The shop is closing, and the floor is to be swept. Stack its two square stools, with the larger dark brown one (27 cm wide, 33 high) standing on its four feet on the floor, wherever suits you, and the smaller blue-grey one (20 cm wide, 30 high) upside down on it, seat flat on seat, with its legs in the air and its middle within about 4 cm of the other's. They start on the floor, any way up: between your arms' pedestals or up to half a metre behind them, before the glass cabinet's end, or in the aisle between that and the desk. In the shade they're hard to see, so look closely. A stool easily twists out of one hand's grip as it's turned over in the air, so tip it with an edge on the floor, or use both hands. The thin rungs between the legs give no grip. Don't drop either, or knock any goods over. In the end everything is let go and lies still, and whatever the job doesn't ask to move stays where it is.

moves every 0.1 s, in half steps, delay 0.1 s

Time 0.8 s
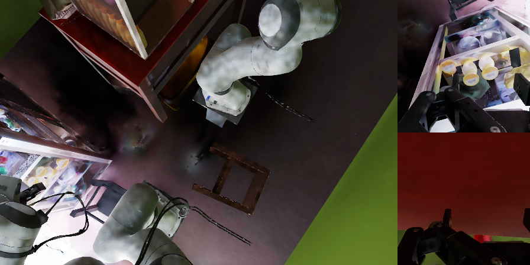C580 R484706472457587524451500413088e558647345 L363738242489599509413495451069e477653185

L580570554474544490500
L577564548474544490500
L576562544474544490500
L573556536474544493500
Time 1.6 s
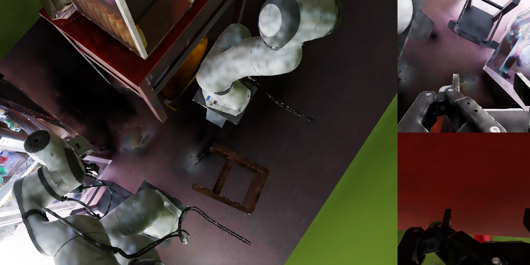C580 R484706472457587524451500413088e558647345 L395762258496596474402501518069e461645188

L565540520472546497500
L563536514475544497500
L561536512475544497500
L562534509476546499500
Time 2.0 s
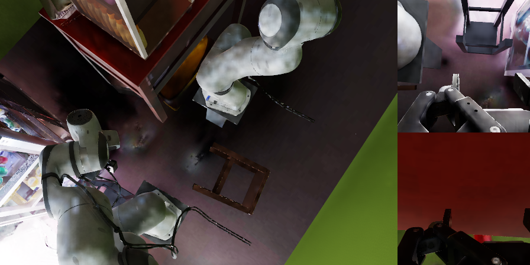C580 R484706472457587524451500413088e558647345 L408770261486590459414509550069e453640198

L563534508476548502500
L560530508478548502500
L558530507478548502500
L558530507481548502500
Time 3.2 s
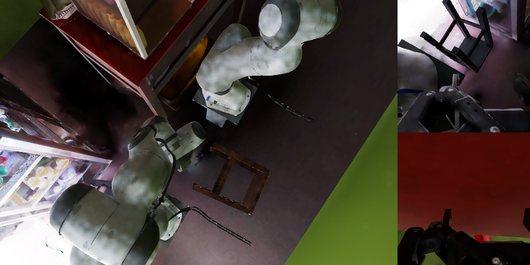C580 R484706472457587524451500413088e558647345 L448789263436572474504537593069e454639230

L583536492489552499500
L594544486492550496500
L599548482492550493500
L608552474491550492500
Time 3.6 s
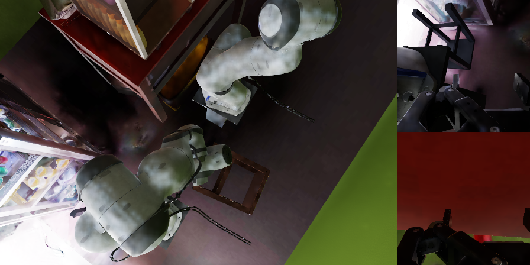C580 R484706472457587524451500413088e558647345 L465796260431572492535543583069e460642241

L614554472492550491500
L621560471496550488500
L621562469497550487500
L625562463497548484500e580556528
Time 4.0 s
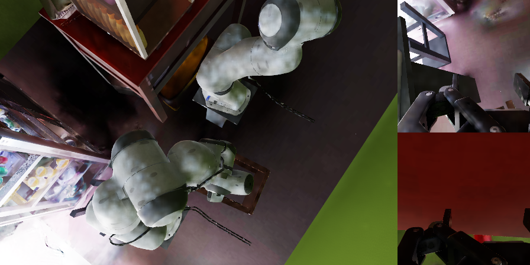C580 R484706472457587524451500413088e558647345 L492809253440579516570542557069e474653253

L624562466499546483500e581558514
L622562463502544483500
L622564460503544482500
L625566461503544482500
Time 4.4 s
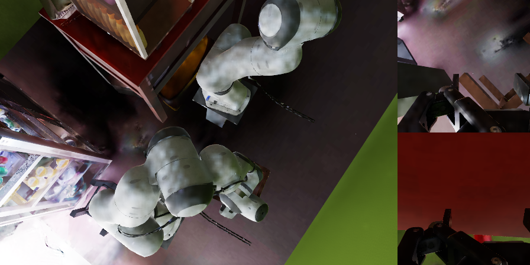C580 R484706472457587524451500413088e558647345 L518821244459585533590532529069e490665255

L625566461505544481500
L624564459508546481500
L623564457511548478500
L620560457511546478500
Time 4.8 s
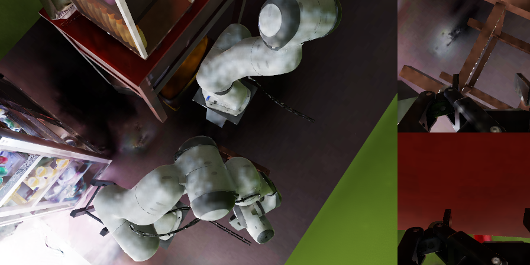C580 R484706472457587524451500413088e558647345 L544834235486587547598518497069e505678250

L618558458511546478500
L602550464511542481500
L589544467511538481500
L568530473509528485500
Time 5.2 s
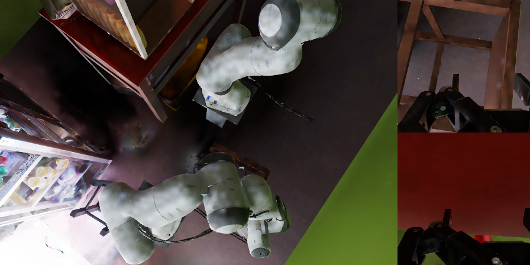C580 R484706472457587524451500413088e558647345 L566844227514583553594506466069e515689241

L555524479507522489500
L526514491503512495500
L509506498
hold
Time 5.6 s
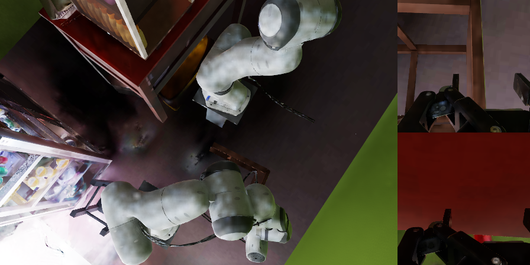C580 R484706472457587524451500413088e558647345 L573848224524581554590502457069e518694237

hold
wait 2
L503518513
L506538526
L508556535
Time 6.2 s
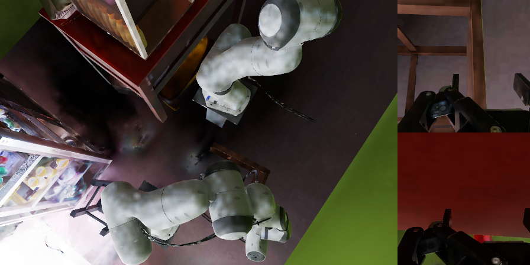C580 R484706472457587524451500413088e558647345 L573850227524581554590502457069e518697238

L508558535
L514552533
L517552530
L516548526
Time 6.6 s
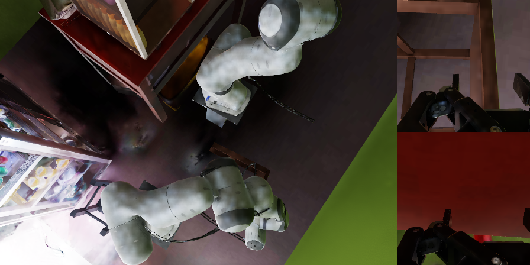C580 R484706472457587524451500413088e558647345 L575861234524581554590502457069e519705241

L512542524
L509520514500502500460
L505508503500502500460
L502500499500500500460
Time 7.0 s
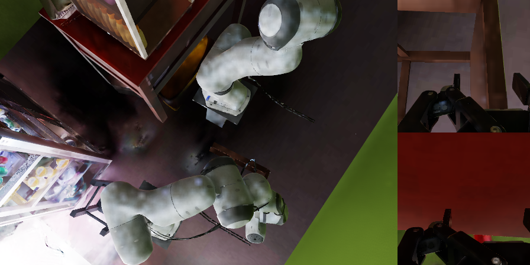C580 R484706472457587524451500413088e558647345 L576866237524581554590502457061e520711242

L500500500500500500460
L500500500500500500460
L500500500500500500463
L498500501501500502472
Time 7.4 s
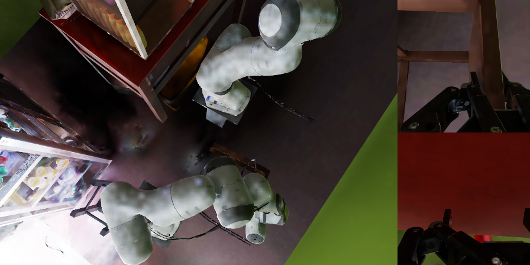C580 R484706472457587524451500413088e558647345 L577866236524581553590501457024e520711242

L497500503501500502476
L497500503501500502476
L497500503500500500476
L497500503
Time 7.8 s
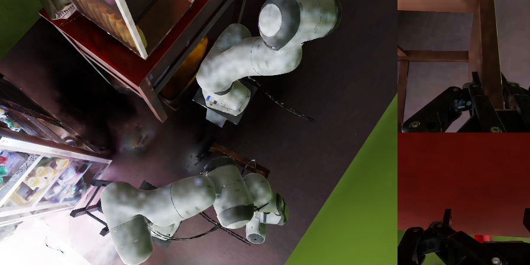C580 R484706472457587524451500413088e558647345 L577866236524581553590502457024e520711242

L497500503
L497500503
L497500503
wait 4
L504480502498500494490
L506458501494500487490
L507428499490500478490
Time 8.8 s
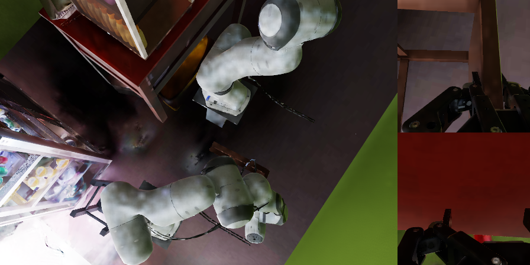C580 R484706472457587524451500413088e558647345 L575864237526581552590498457024e519707243

L515410496487502472490
L517408489489502470490
L512414490489500470490
L511422491490500472490
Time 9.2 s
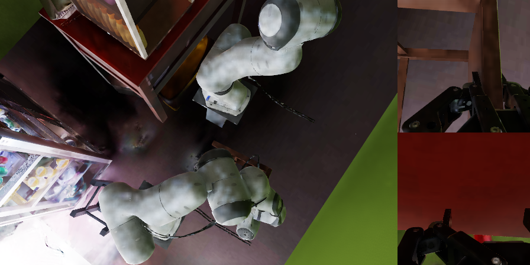C580 R484706472457587524451500413088e558647345 L576849237541579545588477459024e514693247

L513420494489502470490
L516424497489502470490
L515426496489502470490
L513426494491500474490
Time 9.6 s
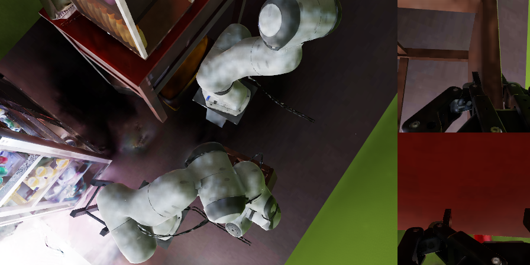C580 R484706472457587524451500413088e558647345 L577837237554575538583459462023e509684250

L515422493493500475490
L516422495497502484490
L515424496501502492490
L512450498
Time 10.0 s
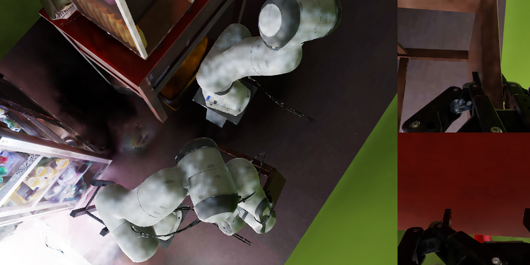C580 R484706472457587524451500413088e558647345 L577824236563570534577448464023e503675251

L513472494
L513490494
L515488496
L519484498
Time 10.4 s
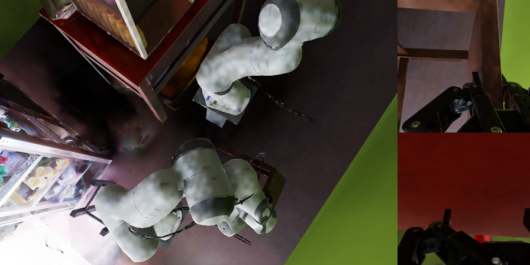C580 R484706472457587524451500413088e558647345 L576823236563570534577448464023e501672250

L519482498
L516484497
L516484497
L516484497
L516484497
L516484497
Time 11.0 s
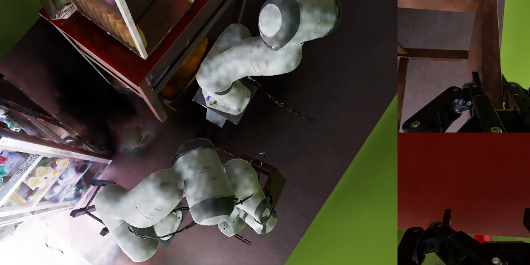C580 R484706472457587524451500413088e558647345 L577822236563569534577448464023e501672250

L513486497
L506494498
L502498499
hold
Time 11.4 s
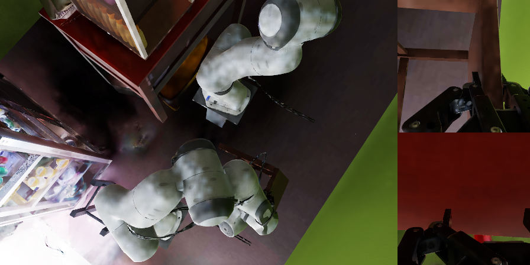C580 R484706472457587524451500413088e558647345 L579821236564569535577447463023e501672250

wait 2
L507496505499492496490
L512494511501484492490
L517490517501476486490
L518490519499470483490
L521490519499468480490
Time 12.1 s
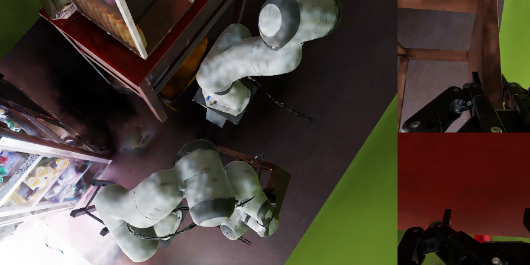C580 R484706472457587524451500413088e558647345 L581819239563564543577442474023e502672249

L523488522501468482490
L520488522501466482490
L518488522501466482490
L519488523502466480490
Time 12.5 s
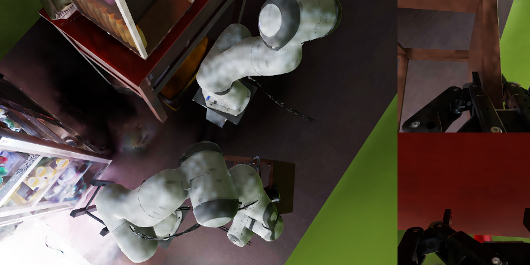C580 R484706472457587524451500413088e558647345 L585816244558556559572430496023e505676248

L520488525502466480490
L522488524501466482490
L519486523502468480490
L519486523503468482490
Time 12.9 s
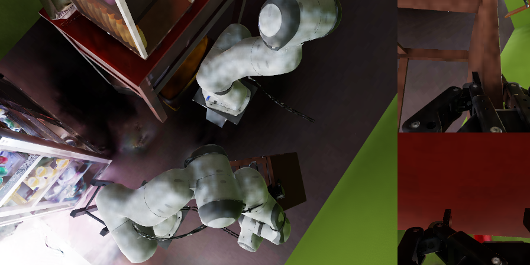C580 R484706472457587524451500413088e558647345 L588814249550550571562422511024e508681247

L518488522503468482490
L511500514503474487490
L506510511502482490490
L487532500502492496490
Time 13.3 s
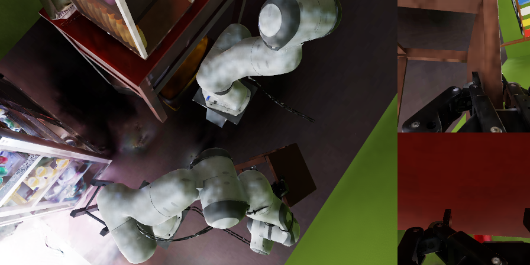C580 R484706472457587524451500413088e558647345 L590814253539544581549416523024e512687246

L482542497
L477532490
L477516488
L474504487505500496490
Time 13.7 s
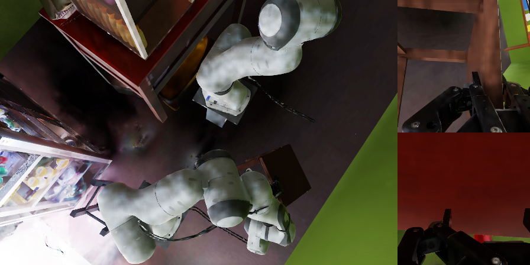C580 R484706472457587524451500413088e558647345 L586821251538545581549416523024e514691245

L470506488
L458508483507500492490
L448510478507502489490
L440512474510502487490
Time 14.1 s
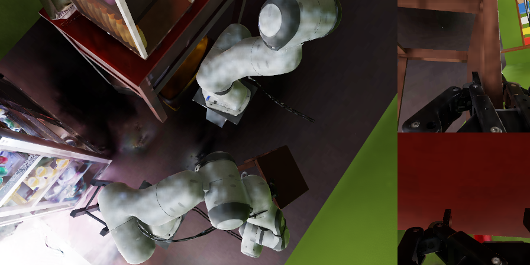C580 R484706472457587524451500413088e558647345 L578822248540540583544413521024e515692243

L441512475510502487490
L441516475508500488490
L440520474509500485490
L440520474509500485490
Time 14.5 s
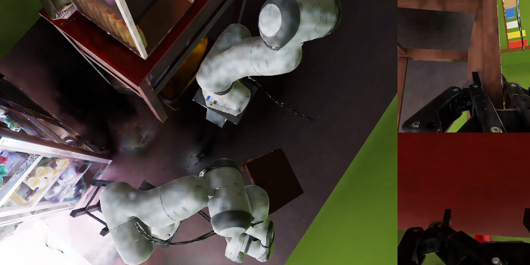C580 R484706472457587524451500413088e558647345 L567823243544531584534407517024e518696238

L440520474510502487490
L443524474508502488490
L441526475507500487490
L441526475507500487490
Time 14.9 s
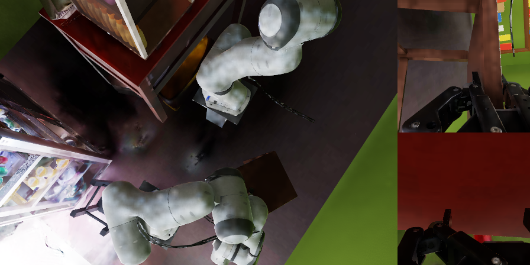C580 R484706472457587524451500413088e558647345 L557826238546523586525404512024e521703232

L446526474510502487490
L453524477508502488490
L455524480508500488490
L458524483507500489490
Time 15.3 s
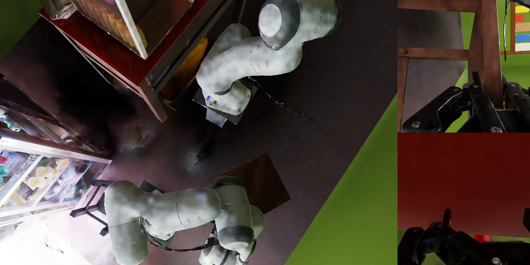C580 R484706472457587524451500413088e558647345 L547830234549515586515401508023e523713226

L459522484508500491490
L466520486508500491490
L470518488507500492490e498536463
L475516492506500495490e498530466
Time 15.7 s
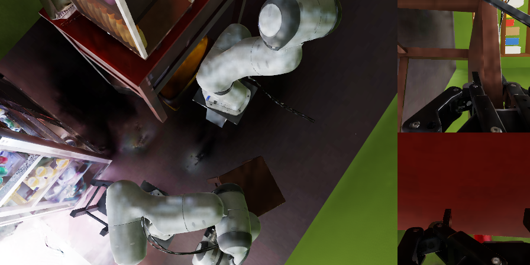C580 R484706472457587524451500413088e558647345 L540834230549507587507400505023e524723220

L475516492506500495490
L474516493506500495490
L472516494506502495490
L472516494506502495490
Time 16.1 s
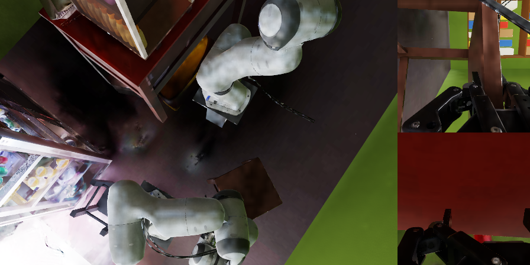C580 R484706472457587524451500413088e558647345 L537836228549504587503400503023e523728215

L472516494506502495490
L477510498
L486504501
L493500503
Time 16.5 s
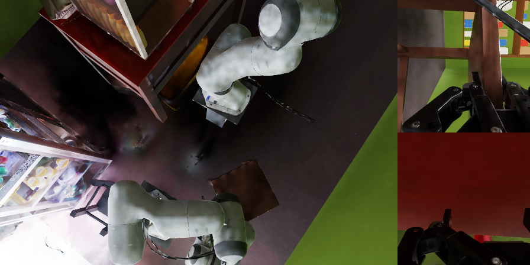C580 R484706472457587524451500413088e558647345 L534838227550500586499400501023e522733213

L493500503
L491500505
L491500505
L491500505
L491500505
L491500505
L493500503
L494500502
hold
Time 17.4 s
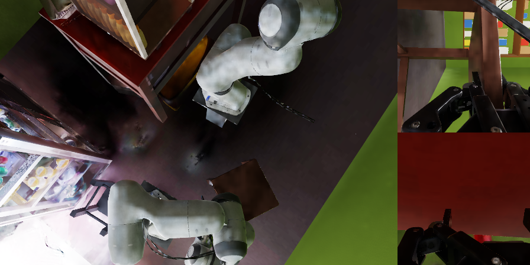C580 R484706472457587524451500413088e558647345 L533838227550500586500400500023e522733213

hold
hold
L498500501500498500536
L498498501500498500536
L498498501500498500536
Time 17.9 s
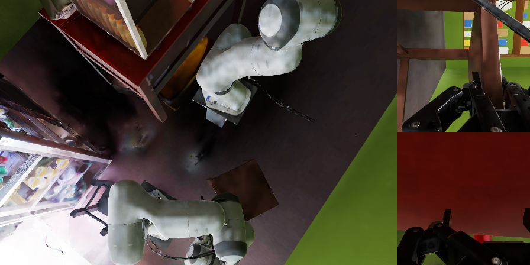C580 R484706472457587524451500413088e558647345 L533838227550500587500400500028e522733213

L503506500497500500528
L504508499497502500519
L502514499496502501509
L500514497
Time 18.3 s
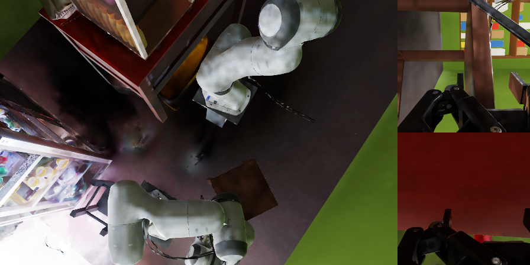C580 R484706472457587524451500413088e558647345 L532837228549498587500400498060e522733213

L502514496
L502514496
L502514496
L502514496
L502514496
L502510499
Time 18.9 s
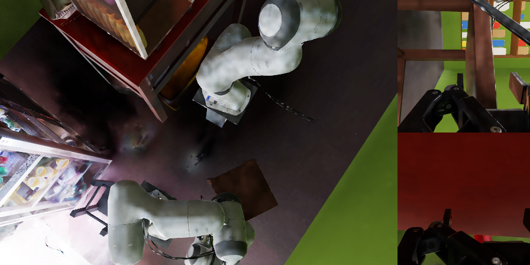C580 R484706472457587524451500413088e558647345 L532838228550499587500400499059e522733213

L502506499
L491504482
L480502462
L463500435
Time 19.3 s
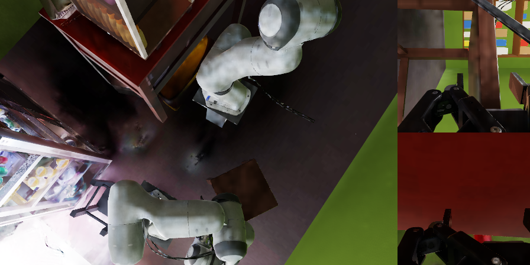C580 R484706472457587524451500413088e558647345 L531838225550500587500400500059e522735210

L454500421
L458500429
L466498442
L484500474
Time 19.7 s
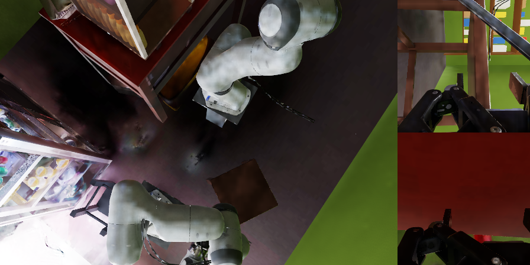C580 R484706472457587524451500413088e558647345 L523838210551500586500400500059e520739203

L495500494e498498491
L501500504e502494496
hold
hold
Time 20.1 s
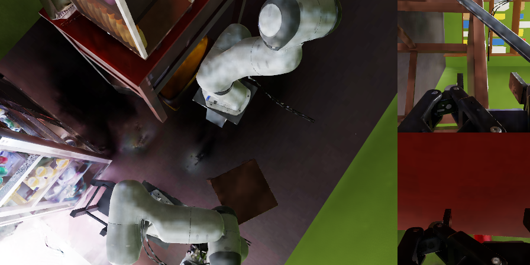C580 R484706472457587524451500413088e558647345 L522838209550500587500400500059e519740202

hold
hold
hold
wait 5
L491512520499494508510
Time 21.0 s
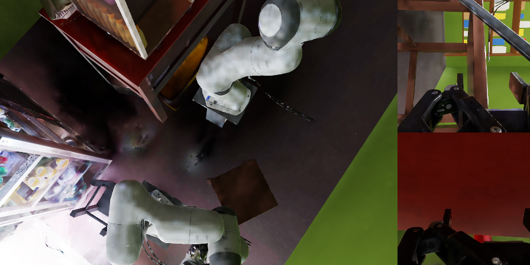C580 R484706472457587524451500413088e558647345 L522838209550500587500400500059e519740202

L481524541498490517510
L470536574495480529508
L459540590493474536500
L450540594489470540500e515464576
